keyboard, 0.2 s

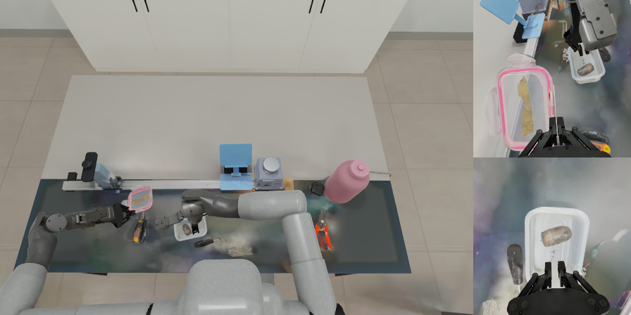R -168 1198 242, -14 99 -5, -31 1 95, 10. L -383 1095 271, 77 57 28, 20 20 -96, 2. Camera 1262, 1 91 42, 100 -1 0

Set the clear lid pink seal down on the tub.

R> d5 r15 s1 k1 j3 z40 L> d23 r13 s5 i1 q1 l4 x2
